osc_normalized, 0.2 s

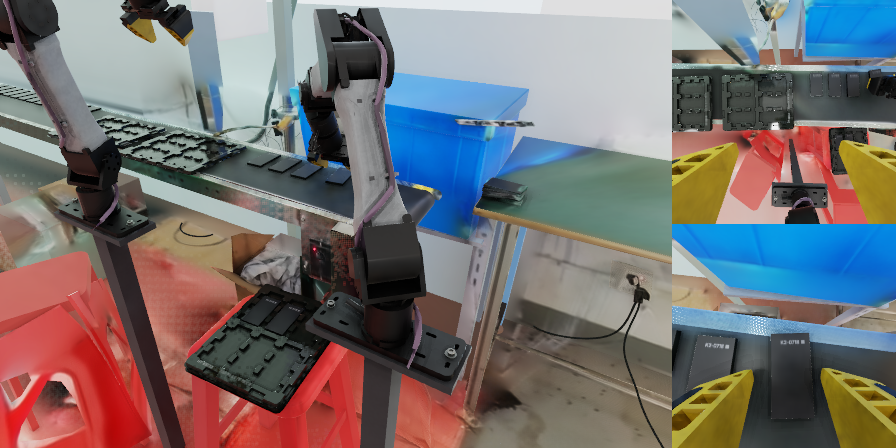R 430 23 34, 55 7 -83, 15 -99 1, 63. L 271 359 310, 46 2 -89, 3 -100 0, 94. Camera -407 -476 439, 74 45 -50, 52 -86 0

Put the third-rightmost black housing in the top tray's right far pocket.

[0.003, 0.002, -0.036, 0.000, 0.000, 0.000, -0.37, 0.000, 0.000, 0.000, 0.000, 0.000, 0.000, -1.00]
